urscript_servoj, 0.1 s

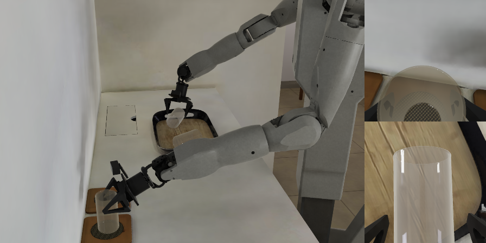R joints -47 -43 74 41 -13 15 55, 642 -397 51, 12 46 -88, 99 -10 8, 89. L joints 12 8 14 -62 11 11 -11, 692 491 96, 80 41 -44, 47 -89 1, 64. Torso joints -135. Base. Camera 271 1529 813, 16 -91 -38, -98 -17 0
servoj([-0.8119, -0.7427, 1.2848, 0.7112, -0.2353, 0.2549, 0.9540]) # right
rq_move(2) # right
servoj([0.2020, 0.1406, 0.2386, -1.0889, 0.1868, 0.1955, -0.1934]) # left
rq_move(73) # left
set_torso([-0.135])
set_base([0.000, 0.000, 0.0000])

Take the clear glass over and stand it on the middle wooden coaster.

servoj([-0.8107, -0.7139, 1.2871, 0.6778, -0.2326, 0.2671, 0.9490]) # right
rq_move(8) # right
servoj([0.2059, 0.1406, 0.2386, -1.0836, 0.1858, 0.1929, -0.1932]) # left
rq_move(103) # left
set_base([0.000, 0.000, 0.0006])
